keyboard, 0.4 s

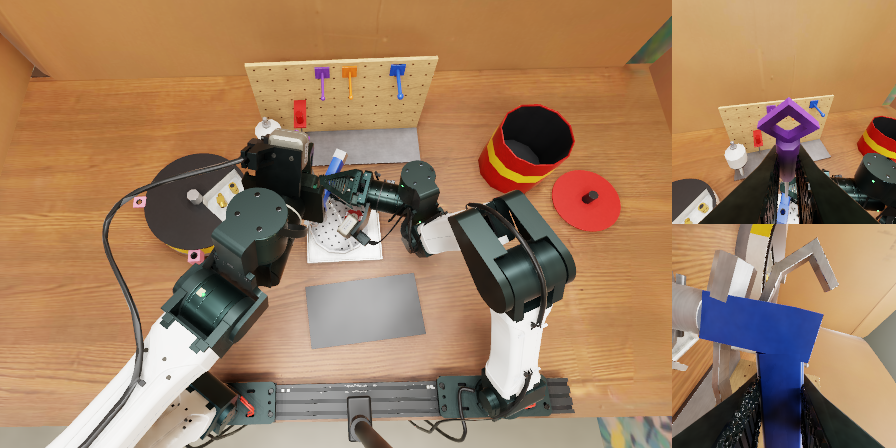R -28 686 327, -96 7 28, -13 -97 -20, 28. L -52 467 272, 23 22 95, 97 -5 -23, 13. Camera 801, -1 94 34, 100 1 0

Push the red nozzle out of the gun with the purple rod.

R> x28 L> x13
